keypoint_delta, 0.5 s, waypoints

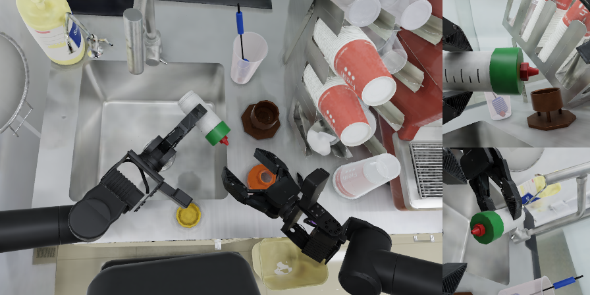R 130 741 205, -62 31 72, 78 34 53, 98. L 38 746 308, 64 3 77, -15 98 9, 52. Camera 1165, 12 95 29, 99 -12 0

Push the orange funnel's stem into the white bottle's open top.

R509569421583514603642452513 L600453553527434480539552449
